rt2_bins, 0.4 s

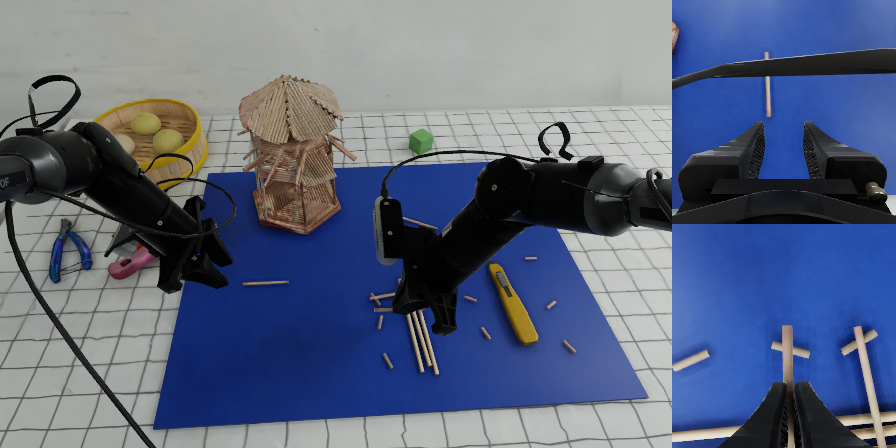R 307 -35 55, -1 40 -92, 100 0 -2, 2. L 364 213 64, -3 -46 -89, -100 2 3, 30. Camera 27 60 535, 66 -2 -75, -3 -100 0

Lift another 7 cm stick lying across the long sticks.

0 129 134 129 128 128 124 255 126 123 129 126 128 128 195
